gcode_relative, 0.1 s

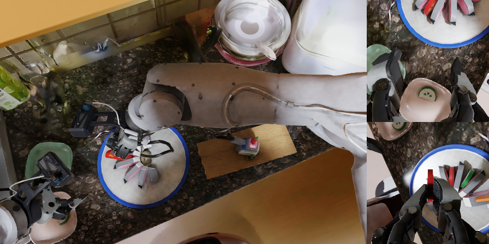R 440 95 154, -4 59 -80, 86 -39 -33, 7. L 398 216 133, 31 -54 -78, -90 -42 -7, 62. Camera 238 -5 812, 31 -12 -94, -35 -94 0

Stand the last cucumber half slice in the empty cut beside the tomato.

T1 G91 G1 X-2.3 Y1.3 Z-5.2 A-1.4 B-2.1 C3.0 S0.0
T2 G91 G1 X-3.9 Y9.2 Z-7.9 A1.6 B0.8 C-0.5 S62.5
